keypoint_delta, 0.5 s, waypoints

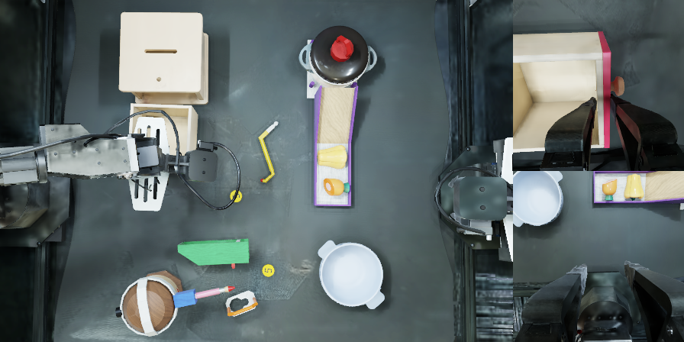R 297 601 -4, -34 94 0, 0 1 100, 36. L -179 769 55, -1 100 0, -3 0 -100, 12. Camera 854, 1 100 6, 100 -1 0

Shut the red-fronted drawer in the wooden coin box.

R500500500500500505500500496 L501498504502500513501500490
